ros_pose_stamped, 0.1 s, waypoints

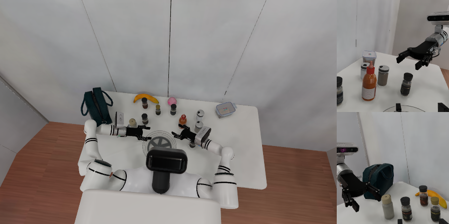R 365 -54 207, 48 82 -31, 83 -54 -12, 64. L 331 116 196, 17 -91 -37, -96 -24 14, 64. Camera -153 -22 1312, 50 3 -87, 9 -100 2
right_pose: {position: {x: 0.3654, y: -0.0535, z: 0.2071}, orientation: {x: -0.729, y: -0.354, z: -0.489, w: 0.323}}
right_gripper: {position: 0.0642}
left_pose: {position: {x: 0.3310, y: 0.1156, z: 0.1962}, orientation: {x: 0.674, y: -0.478, z: 0.404, w: 0.392}}
left_gripper: {position: 0.0642}

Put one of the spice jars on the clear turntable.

right_pose: {position: {x: 0.4450, y: -0.0460, z: 0.2071}, orientation: {x: -0.834, y: -0.264, z: -0.451, w: 0.178}}
left_pose: {position: {x: 0.3970, y: 0.1620, z: 0.1762}, orientation: {x: 0.759, y: -0.490, z: 0.341, w: 0.261}}
